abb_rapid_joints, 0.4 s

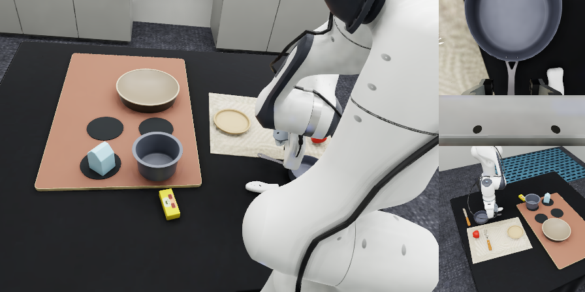R joints -19 15 1 -147 0 162 -45, 422 -138 74, 0 1 -100, -95 32 1, 48. Camera -202 251 727, 69 -21 -69, -15 -98 15
MoveAbsJ [-19.0,15.3,0.9,-147.3,0.4,162.5,-45.0], vmax, fine, tool0;
g_MoveTo 47.8;

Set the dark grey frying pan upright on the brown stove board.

MoveAbsJ [-18.2,22.0,0.2,-145.8,-0.2,167.7,-43.9], vmax, fine, tool0;
g_MoveTo 26.4;
